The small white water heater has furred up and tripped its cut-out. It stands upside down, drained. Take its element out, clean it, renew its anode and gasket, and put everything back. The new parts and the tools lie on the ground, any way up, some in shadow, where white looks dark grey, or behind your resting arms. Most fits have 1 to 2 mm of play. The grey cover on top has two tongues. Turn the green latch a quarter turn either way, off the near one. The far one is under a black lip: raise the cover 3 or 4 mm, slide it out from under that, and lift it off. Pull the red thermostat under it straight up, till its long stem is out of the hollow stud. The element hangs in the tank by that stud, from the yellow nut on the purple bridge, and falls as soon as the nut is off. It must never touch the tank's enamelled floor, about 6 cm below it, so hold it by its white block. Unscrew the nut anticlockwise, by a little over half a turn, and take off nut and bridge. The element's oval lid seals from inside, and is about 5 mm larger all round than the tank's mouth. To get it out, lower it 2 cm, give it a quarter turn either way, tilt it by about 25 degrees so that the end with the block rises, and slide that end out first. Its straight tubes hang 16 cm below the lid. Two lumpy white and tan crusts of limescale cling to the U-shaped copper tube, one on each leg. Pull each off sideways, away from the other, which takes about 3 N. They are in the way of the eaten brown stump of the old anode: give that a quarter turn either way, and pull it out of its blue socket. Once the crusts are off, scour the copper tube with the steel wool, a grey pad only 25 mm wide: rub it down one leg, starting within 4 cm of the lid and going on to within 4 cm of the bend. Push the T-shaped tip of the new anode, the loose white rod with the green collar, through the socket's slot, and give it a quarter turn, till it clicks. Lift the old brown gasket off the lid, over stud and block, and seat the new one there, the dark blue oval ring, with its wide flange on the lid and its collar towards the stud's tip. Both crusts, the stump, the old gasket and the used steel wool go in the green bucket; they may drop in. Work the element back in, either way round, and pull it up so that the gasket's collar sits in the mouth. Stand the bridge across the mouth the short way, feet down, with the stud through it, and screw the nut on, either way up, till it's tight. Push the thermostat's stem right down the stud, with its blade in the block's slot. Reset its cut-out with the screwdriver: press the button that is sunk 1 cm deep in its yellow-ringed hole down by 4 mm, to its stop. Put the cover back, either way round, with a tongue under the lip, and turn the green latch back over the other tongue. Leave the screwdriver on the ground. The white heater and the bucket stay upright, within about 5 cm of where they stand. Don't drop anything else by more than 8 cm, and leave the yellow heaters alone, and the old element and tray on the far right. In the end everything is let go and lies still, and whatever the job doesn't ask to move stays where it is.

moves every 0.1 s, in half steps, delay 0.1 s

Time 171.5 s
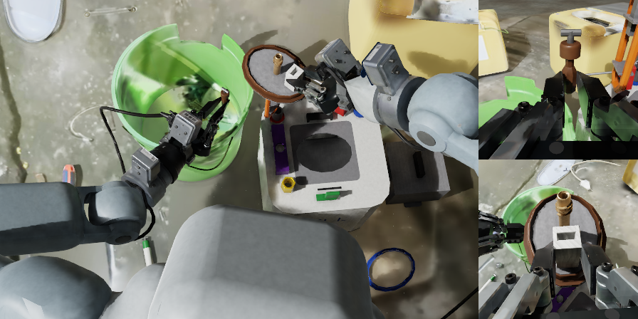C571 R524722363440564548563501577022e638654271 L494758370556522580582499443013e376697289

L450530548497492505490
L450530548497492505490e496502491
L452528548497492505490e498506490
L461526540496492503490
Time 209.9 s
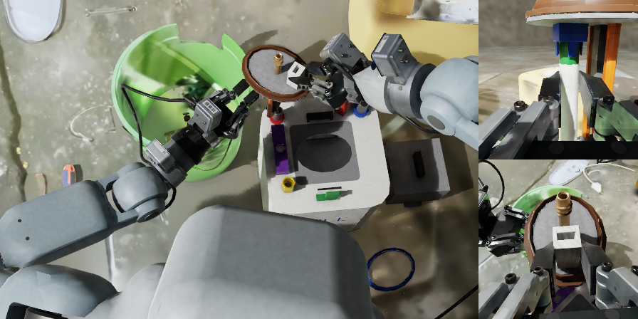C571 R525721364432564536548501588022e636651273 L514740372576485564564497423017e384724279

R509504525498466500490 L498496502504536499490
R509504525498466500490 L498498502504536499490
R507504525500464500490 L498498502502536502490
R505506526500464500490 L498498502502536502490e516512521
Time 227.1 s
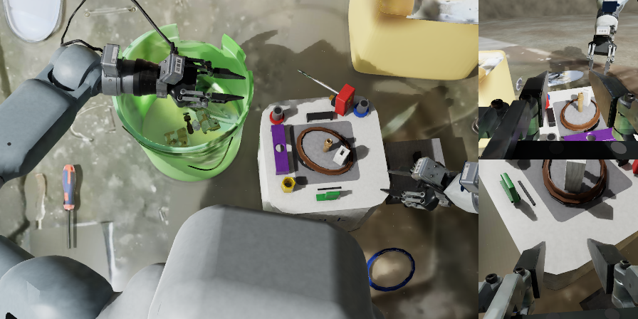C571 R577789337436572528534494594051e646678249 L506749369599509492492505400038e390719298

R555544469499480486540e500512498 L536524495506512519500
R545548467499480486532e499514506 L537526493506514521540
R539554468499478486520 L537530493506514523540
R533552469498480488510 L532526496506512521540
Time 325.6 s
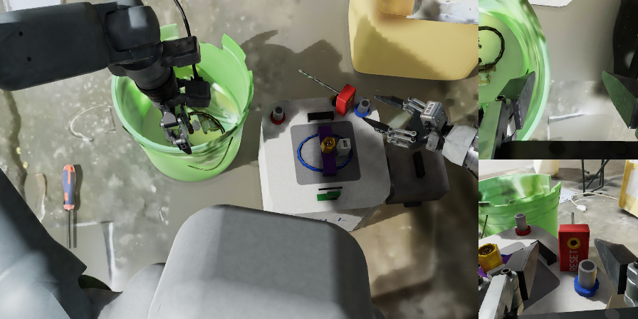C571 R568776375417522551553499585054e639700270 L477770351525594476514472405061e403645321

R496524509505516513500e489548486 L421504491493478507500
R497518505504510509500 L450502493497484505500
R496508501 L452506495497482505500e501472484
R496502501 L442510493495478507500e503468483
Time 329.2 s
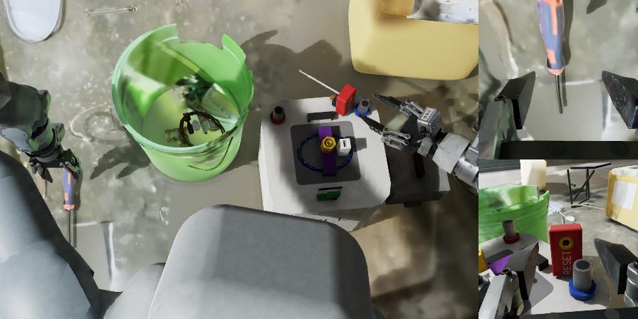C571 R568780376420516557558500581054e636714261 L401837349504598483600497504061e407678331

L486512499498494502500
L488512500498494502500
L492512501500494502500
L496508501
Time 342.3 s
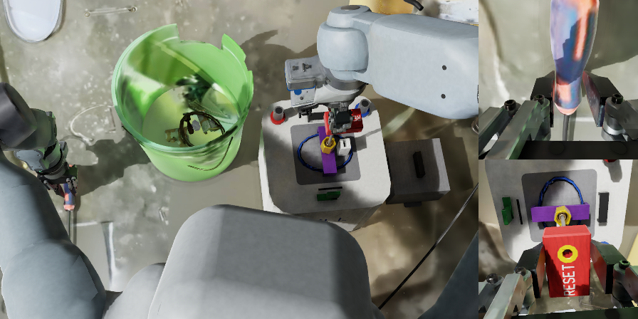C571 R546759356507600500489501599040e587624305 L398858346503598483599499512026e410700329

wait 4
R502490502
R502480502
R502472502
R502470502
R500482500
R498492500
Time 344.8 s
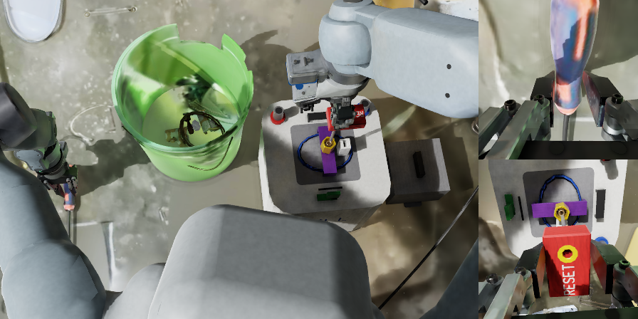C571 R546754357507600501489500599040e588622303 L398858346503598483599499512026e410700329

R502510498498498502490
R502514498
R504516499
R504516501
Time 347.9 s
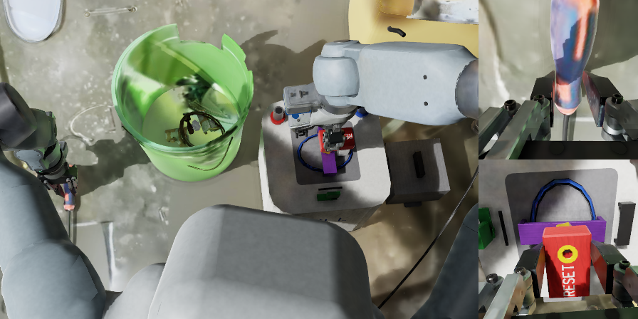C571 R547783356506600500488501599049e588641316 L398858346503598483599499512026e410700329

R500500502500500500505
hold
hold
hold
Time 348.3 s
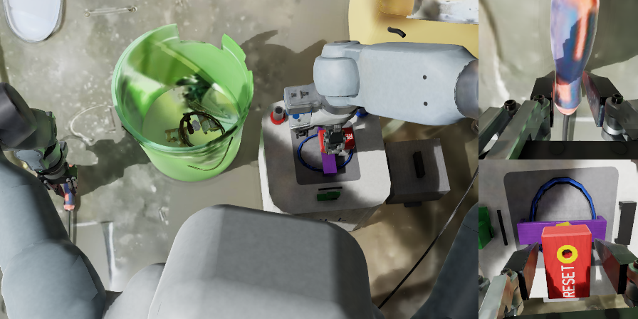C571 R547783356506600500488501599054e588640315 L398858346503598483599499512026e410700329

R500474500
R500448500
R498438502
R498444502
R498468498
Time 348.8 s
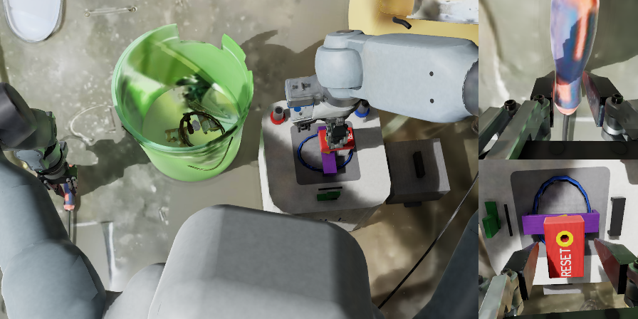C571 R547774356506600499488501599054e589635313 L398858346503598483599499512026e410700329

R498488500
hold
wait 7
R498490498506508509500 L500470500
R497480496512516520500 L500440500
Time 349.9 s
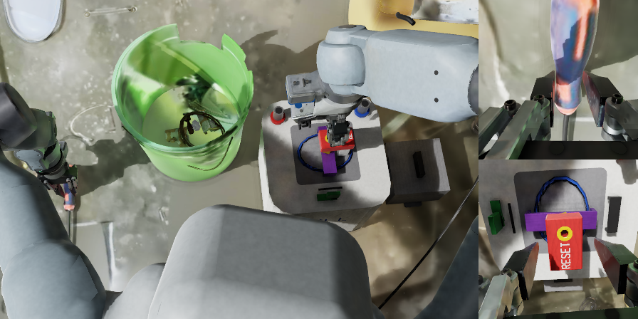C571 R546772356503600501490499599054e591633310 L399857345503598482599499512025e409697329

R503480493509514517500 L499442506
R499484494507512513500e527484472 L524454499505506495490
R494486499509514515500e520482474 L546458487506510491490
R502486500511516516500 L559454481506510489490
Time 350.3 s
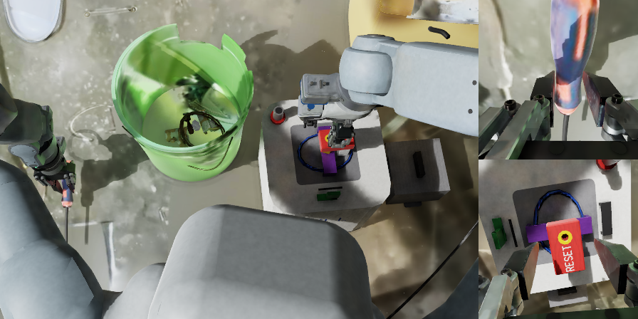C571 R545768356491599508501492600054e600632304 L402847345505599485600496508025e405687329

R504494497506510509500 L539470489503506493490
R499498496504508509500e509490484 L542474488505508493490
R496496503509512515500e515490481 L550472486509510492490
R502496502511514514500 L565466480510512490490
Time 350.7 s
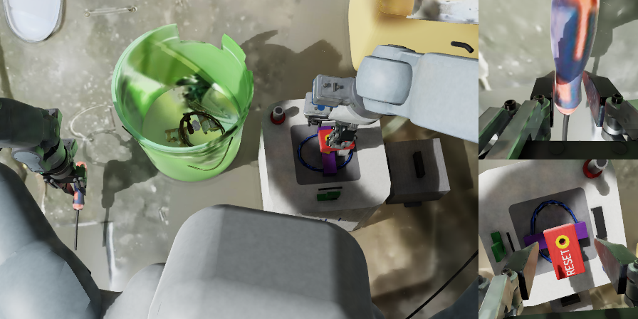C571 R545766357483597515511487599054e605631300 L412841342510599488600490502025e401679327

R502500498506510509500 L546476485507508493490
R498502498506510511500 L546474483507508493490e476480478
R496502503511512514500 L550470484509512492490e469476473
R496506499509514515500e529512482 L570464481510512488490
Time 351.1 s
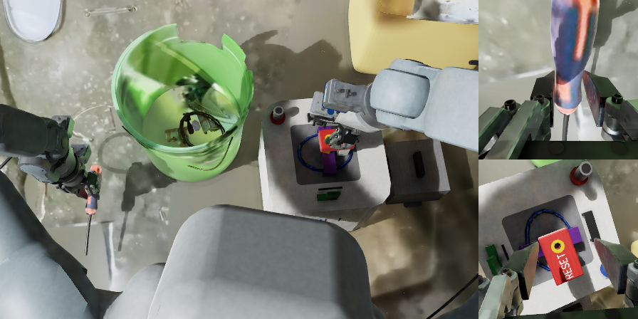C571 R545766358476594524521481596054e611632296 L421836338514599492599486494025e398674324

R497506494504510509500e511504492 L551474492508508490490
R499506496506510509500 L546472487509508492490
R498504502510514512500 L550468482513510492490
R497508496509516515500 L565462476512512488490
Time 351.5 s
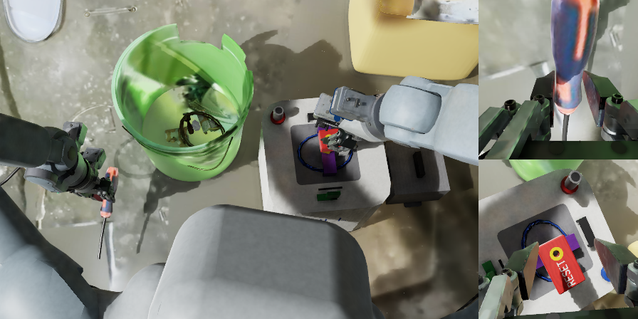C571 R544766358470590532531478593054e616635293 L432830335520598499597480485025e394670320

R497508493506510509500 L543474482509508492490
R499508494506510509500 L542474486509508494490e476494472
R495506497508514513500 L552466484513510492490e471494467
R497508494509518515500 L570458481514510487490
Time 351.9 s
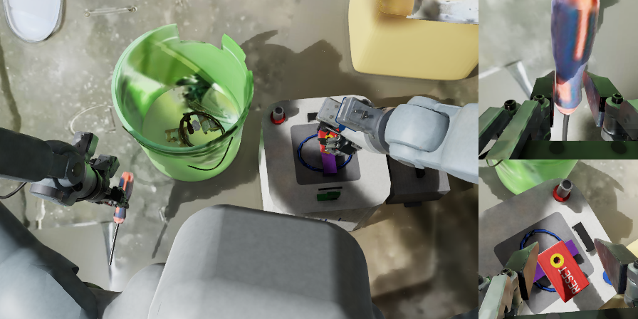C571 R543767359466585540541475588054e621639290 L442824331526597504594476477025e390668315

R497508493504510509500 L546470487510508490490
R499506492503510507500 L542472488509508492490
R500502498508516511500 L551466490513508492490
R495504493509518515500e532542484 L567458487516510487490e479500473
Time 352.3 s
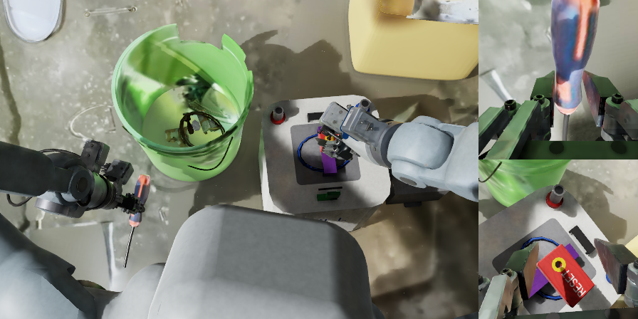C571 R543767359465580548551474582054e626644288 L452818329532594510591472469025e387666311

R494506491506512509500e522532490 L542472488511508492490e481502477
R495504493506510509500 L544470496509506492490
R496502499508514513500 L556460506514510489490
R499506496508518513500 L567452502516512487490
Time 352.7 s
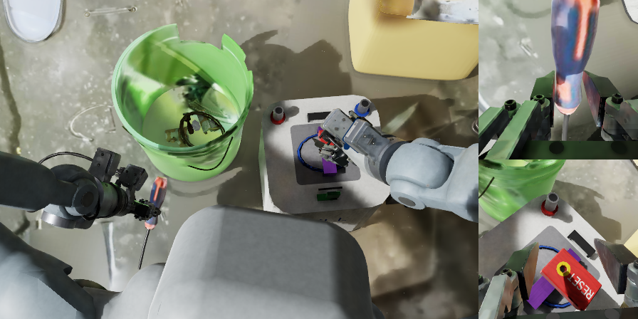C571 R542767358463574556562474574054e630650286 L462811327539591515587469460025e384666308

R497506493504510509500 L543468500511506492490
R495504493504510509500 L541468502511506492490e489504484
R500504500508514513500 L551460509515508491490e489504484
R497508496509516515500 L563450510516510489490
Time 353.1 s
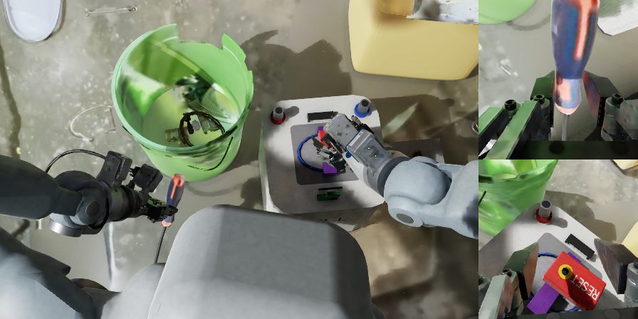C571 R542767358463568564570475567054e632656285 L471804327546587520582468453025e383666307

R499508494504512509500 L544466508511508492490
R499506494504510509500 L541466513511508492490
R502504498508514513500 L550456519515510491490
R503510493508518513500e511550496 L561446521516510489490
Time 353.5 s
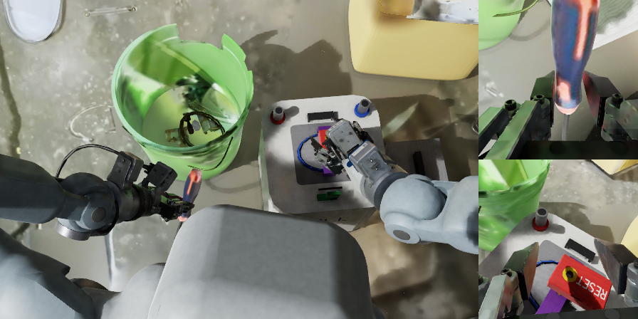C571 R543767358465561571579478558054e634662284 L481797329552582524577467445025e383665306

R499508492504512509500e509538496 L542464517511508492490e497502494
R498506490504510509500 L538464517511508492490e495504493
R505502493508514513500 L545456522515508491490
R505510485507518515500 L555446524516510489490
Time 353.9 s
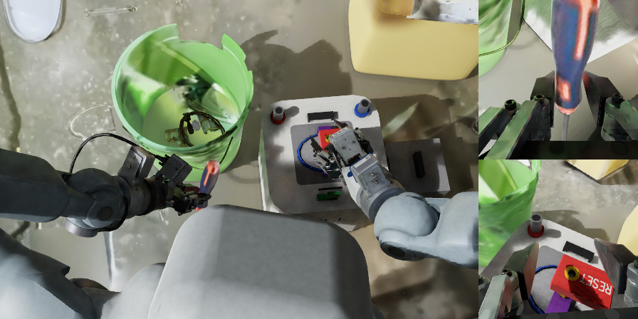C571 R543768357467554577585482549054e635669284 L490789332558577527572468438025e383665307

R502510487504512509500 L540462519511506494490
R501506482503510507500 L538462519511506494490
R503500481504516511500 L545452522515508491490e500500502
R503506473503518514500 L552444527516510489490e500502502
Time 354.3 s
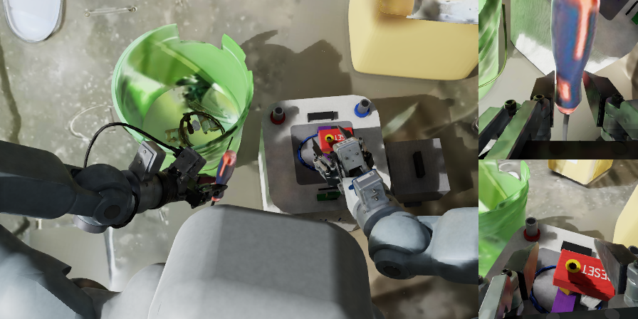C571 R545768355473549583592487538054e636676284 L498781335564571530566470432025e385664308

R500504480501512508500 L536462520511506492490
R503504475501512508500e503534493 L536462518511506494490
R505498471502518510500e502540491 L545454520515508491490
R509506460498522513500 L552442527516508489490
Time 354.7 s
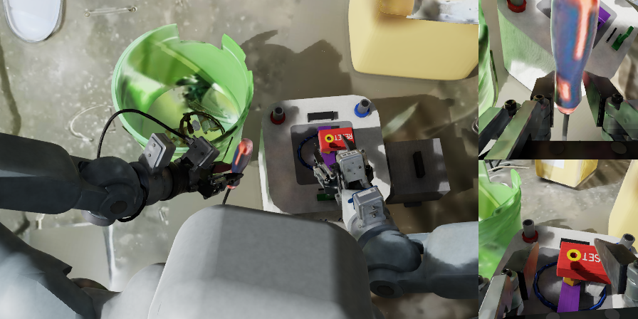C571 R547768350480546587596492527054e636682284 L506773339569564533561472426025e386664309

R501502471500512508500 L534462520511506494490
R501504473497510507500 L536460520513506493490
R507500472497514507500 L543452524517506491490e506506509
R506502466496514509500 L552442527519508490490e506506511
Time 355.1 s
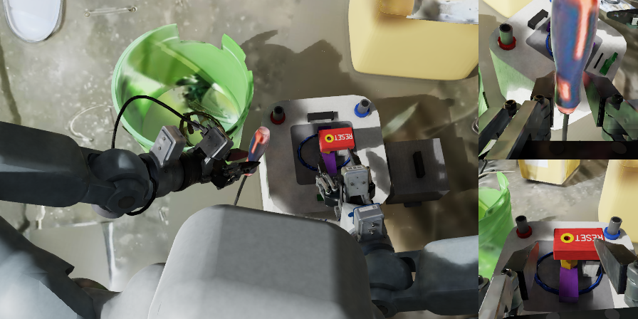C571 R549769345487546588599498516054e636688282 L514764343574557535556476421025e388663312

R499502476497508507500e506530480 L536462518511506494490
R498500490e508524478 L536462520511506494490
L543458524515508491490
L552446529518508488490
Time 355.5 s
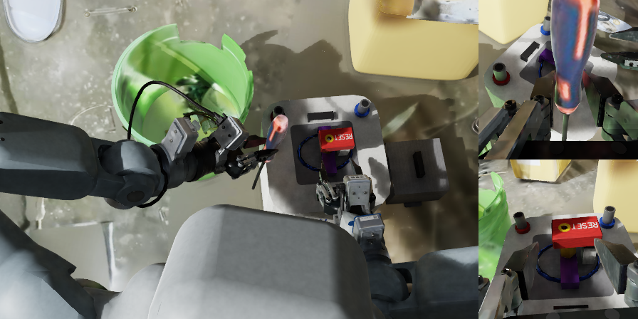C571 R549769342489546588599501512054e637691280 L521757346578552536552480417025e390663314

L534466520513504493490
L537466522513506493490
Re505514485 L548460526517508491490e518510521
Re506516480 L557450530520508488490e523514524
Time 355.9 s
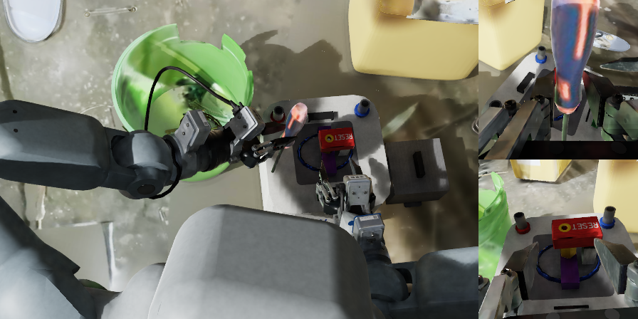C571 R549769342489546588599501512054e637692279 L531748350583542537546487412025e394663319

L537468522513504492490
L538470519513506493490
L549464523517508491490
L555456524516508489490
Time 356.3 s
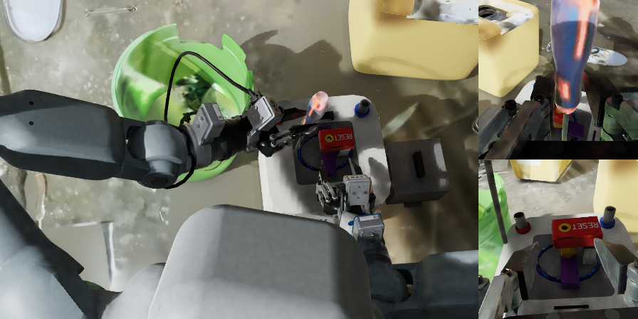C571 R549769342489546588599501512054e638693277 L540741354587533536540493409025e399664323

Re504512487 L539470521511504492490
Re503512485 L534482518511504494490e520518519
L534492516511504494490e522524520
L533494514509502492490
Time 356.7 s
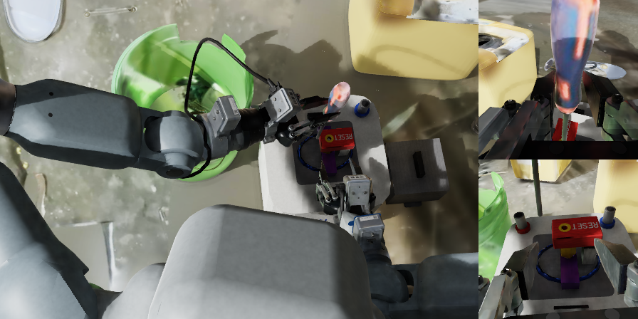C571 R549769342489546588599501512054e638694275 L547737356590527535537498407025e403666327

L521494512505502495490
L509506506
L501512508
Re504512487 L501516504
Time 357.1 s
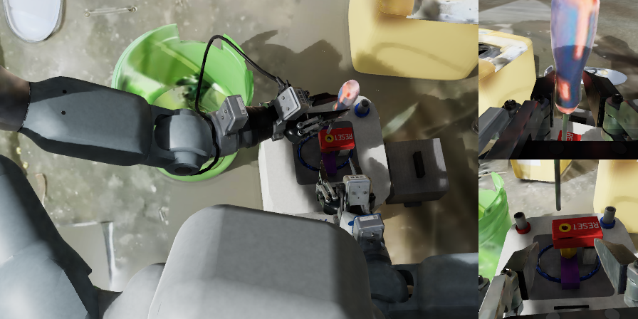C571 R549769342489546588599501512054e638695275 L550738357591524534535499407025e406668330

Re503512485 L499516504
L500516502
L500516502
L501512504
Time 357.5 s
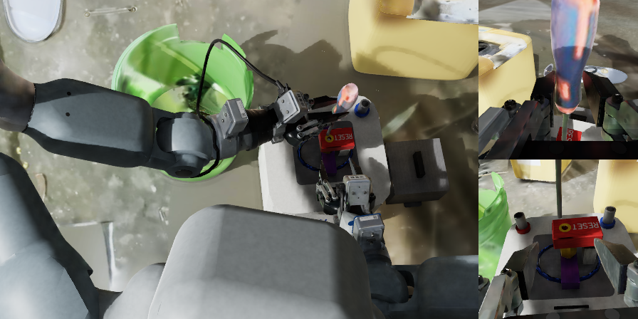C571 R549769342489546588599501512054e639696273 L550741357591524534535499407025e407670331

L499506504
Le496510499
Le496510499
L501498504
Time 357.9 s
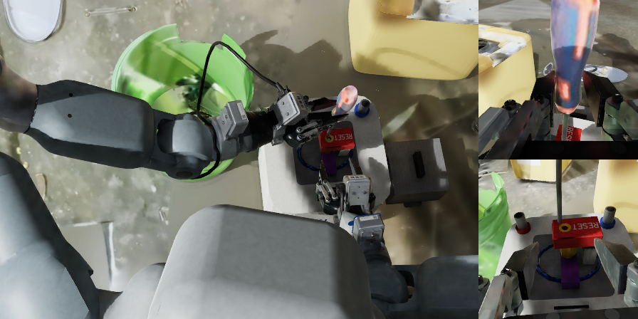C571 R549769342489546588599501512054e639696273 L550742357591524534536499407025e407671331

L501496504
L501498504
L501498504
L501498504
L501496504
L501496504
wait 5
L500504502502500498490
L502508502
L502512500499498496490
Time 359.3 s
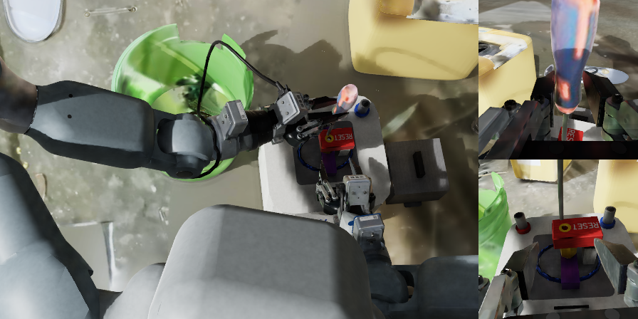C571 R549769342489546588599501512054e639696273 L551742358591522535536500407025e407672331

L504510497499500494490
L502510498
L500508500
L502506498
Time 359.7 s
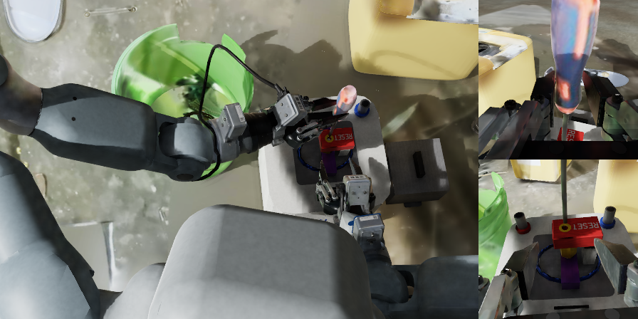C571 R549769342489546588599501512054e639696273 L551743359591520535536499407025e408674331

L501506496
L501504496
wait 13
L500502500
L498502498
hold
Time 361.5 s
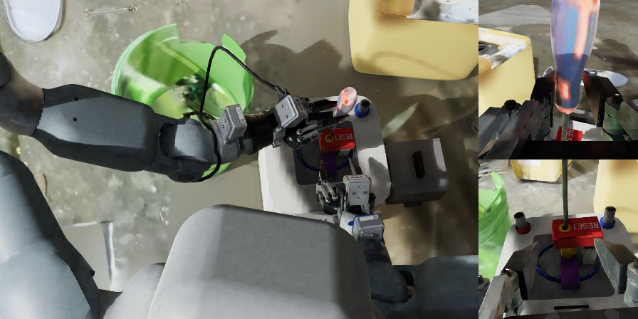C571 R549769342489546588599501512054e639696273 L551744358592520535536499407025e408675332

L498500498
L500500498
L500502498
L498502500
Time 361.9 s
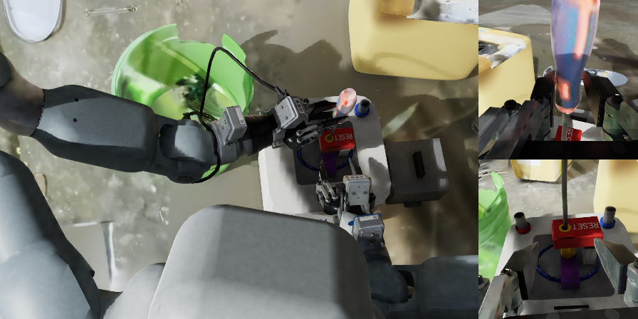C571 R549769342489546588599501512054e639696273 L551744357592520535536499407025e408675332

L498504500
hold
L500504502
L500504502
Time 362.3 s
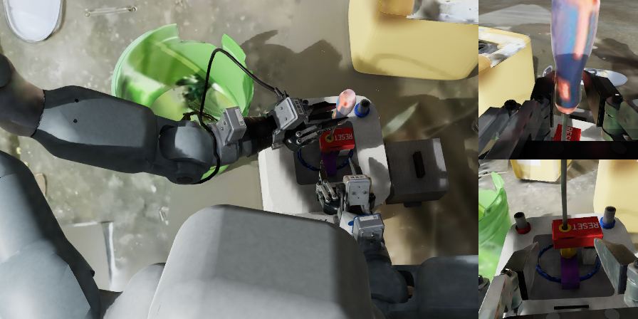C571 R549769342489546588599501512054e639696273 L551745357592520535536498407025e408676332

Le493510497
Le493510495
hold
hold
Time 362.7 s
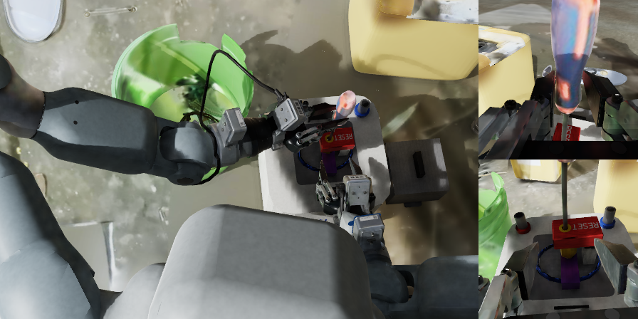C571 R549769342489546588599501512054e639696273 L551745357592520535536498407025e408677332

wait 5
L500504500
L500508500
L500512500
L500512500
L500512500
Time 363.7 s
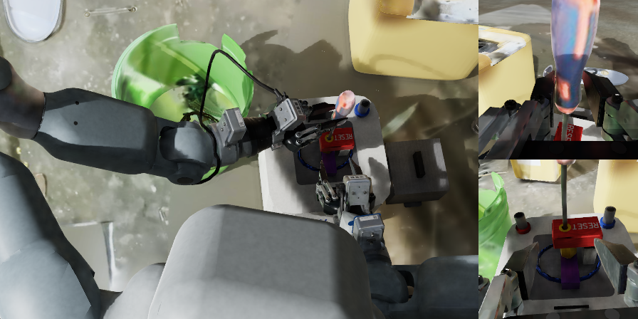C571 R549769342489546588599501512054e639696273 L551747358592520535536499407025e408678332

L500512498
L500514498
L500518498
L500514498e498514498
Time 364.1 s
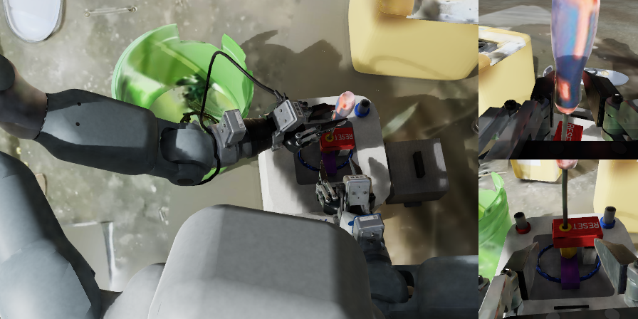C571 R549769342489546588599501512054e639696273 L551748358592519535536499407025e408679332

L498510498e495510497
L498510498
L498510498
L498510498
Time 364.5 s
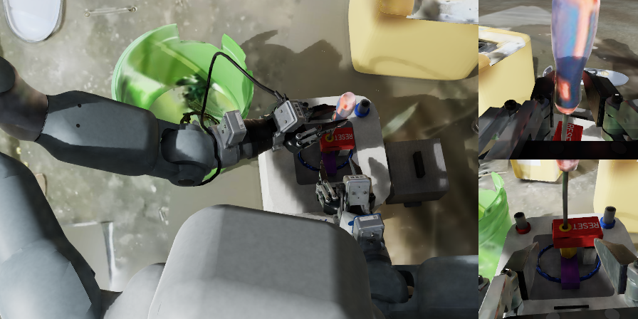C571 R549769342489546588599501512054e639696273 L551748358592519535536499407025e408680331

L498510498
L498510498
L498510498
L498510498
L498508500
L498508500
L498508498
L498508498
L498496500
L498482500
L498468498
L500456500
L502442502
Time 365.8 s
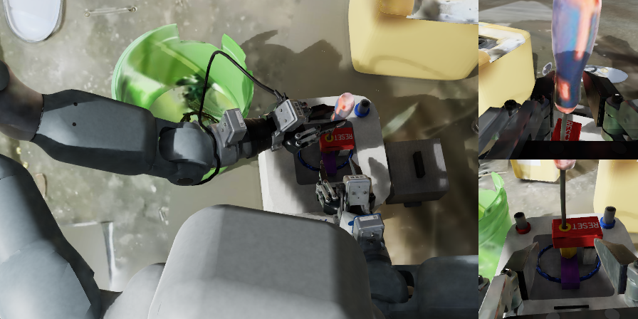C571 R549769342489546588599501512054e639696273 L550746357591522535536498407025e406677330

L505434503
L504450501e483492487
L506472499e488502492
L504488497
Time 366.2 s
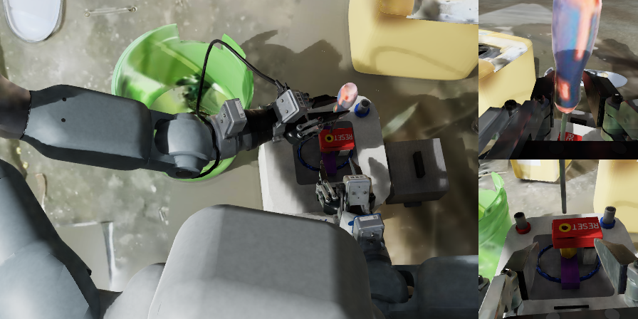C571 R549769342489546588599501512054e639696273 L550739358591521535536498407025e404675329

L504488497
L504488499
L504488499
L504488499
L504488499
L504488499
L504490497
L502492498
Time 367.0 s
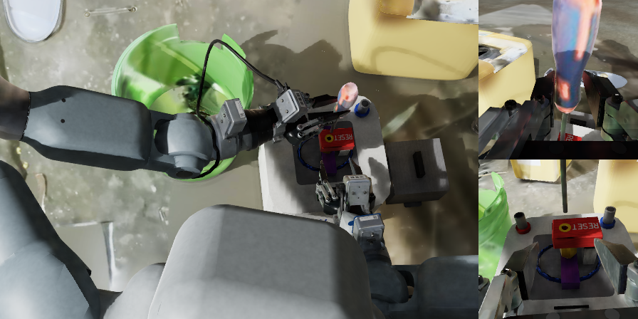C571 R549769342489546588599501512054e639696273 L551738357591521535536498407025e404675329

L502494500
L500494502
L500494502
L500496502
L500496502
L500496502
L500496502
L500496502
L500496502
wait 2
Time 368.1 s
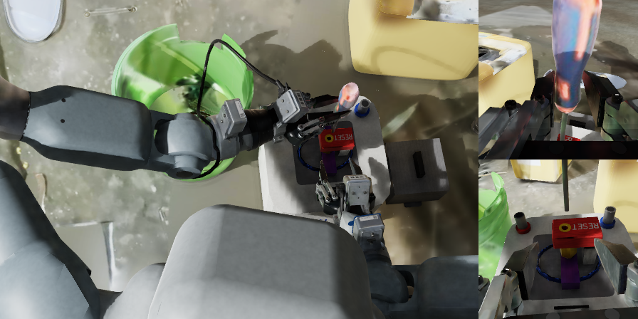C571 R549769342489546588599501512054e639695272 L551737357592520535536499407025e403675328

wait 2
R505490473502498498500 L487494494494498503490
R510478447 L474490491491496506490
R513498451500492492500 L462512481487494508490
R510516476504484487500e517490448 L457542476484492511490
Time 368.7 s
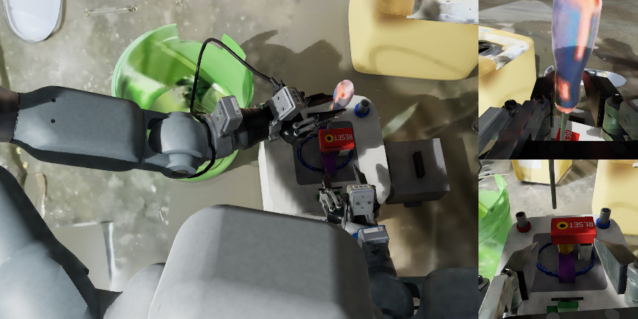C571 R550766336487545589599498515054e641694267 L547737357590525536538495408025e400674325

R516526489505482483500e515488450 L450560473480492512490
R519520494502490489500 L468538482487496508490e476512480
R515520493502490489500 L468538480487496508490e476516478
R517520491506484487500 L461544475485494509490
